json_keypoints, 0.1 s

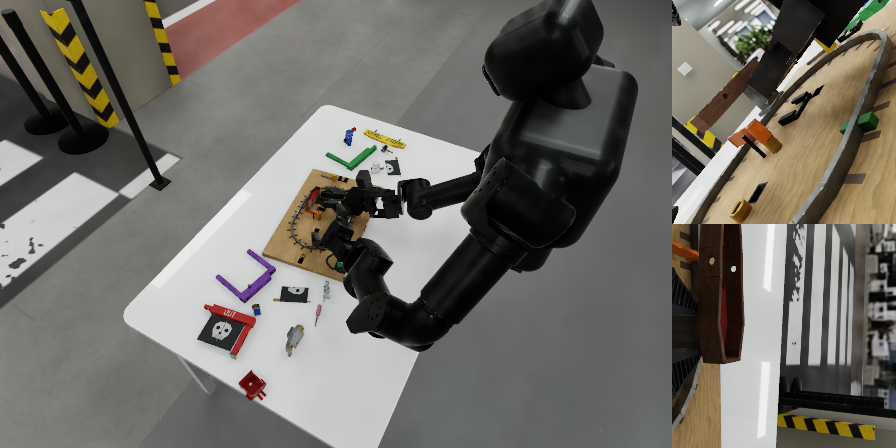R 565 -52 59, 96 15 -25, 15 -99 -1, 22. L 502 49 98, 77 -54 -34, 20 71 -68, 99. Camera 49 745 1082, 31 -55 -78, -87 -50 0
{"right": {"points": [450.4, -69.9, 89.2, 562.2, -31.5, 59.6, 568.5, -72.9, 59.3]}, "left": {"points": [409.1, 113.5, 138.1, 513.6, 90.7, 57.5, 489.6, 6.4, 138.1]}}

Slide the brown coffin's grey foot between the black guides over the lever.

{"right": {"points": [453.5, -68.1, 83.1, 566.7, -39.6, 53.6, 570.0, -59.3, 53.7]}, "left": {"points": [408.6, 113.2, 137.7, 513.1, 90.6, 56.9, 489.0, 6.0, 137.9]}}
